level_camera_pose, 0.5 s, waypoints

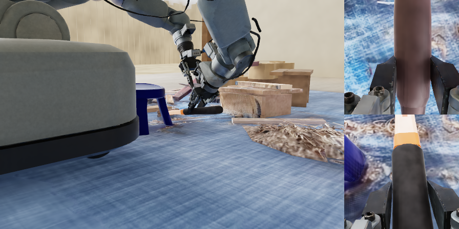R 72 196 1094, -36 72 59, 85 1 52, 32. L 95 132 1266, 23 87 -44, -92 5 -39, 26. Camera 245, 0 19 98, 100 0 0
R518549524464572559585501552032 L524533567523587456408505461026

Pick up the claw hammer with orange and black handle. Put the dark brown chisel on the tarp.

R519548524464572560586500552000 L525531568523587456408506462000
